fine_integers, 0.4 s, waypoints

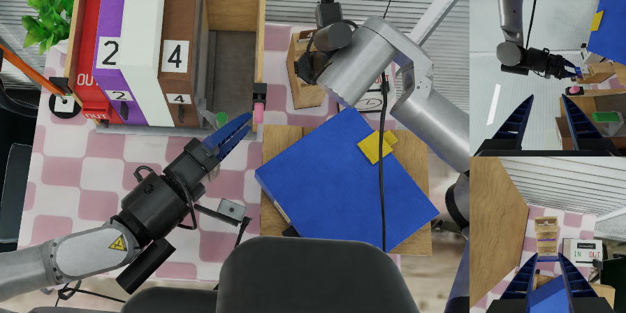R 523 -110 177, 41 7 -91, 18 -98 0, 42. L 352 34 317, 74 -67 -1, -1 1 -100, 58. Camera 96 33 1106, 25 1 -97, 5 -100 0
52272,-11029,17673,-30204,-2661,-6588,4198,35202,3399,31653,-7673,17404,-17229,5791

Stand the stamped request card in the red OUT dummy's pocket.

54144,-19712,19519,-30386,-1657,-6726,3584,35190,3374,31689,-7689,17379,-17255,5804
